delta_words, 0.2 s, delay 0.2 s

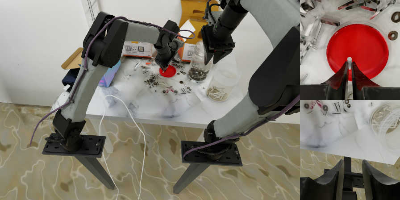R 226 350 467, -4 94 33, 99 0 13, 28. L 91 546 647, 33 86 40, 73 4 -68, 5. Camera 571, 2 78 62, 100 -2 0

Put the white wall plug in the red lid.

R right 0 close 1 L right 19 up 10 away 9 tipaway 3 tipright 5 close 5
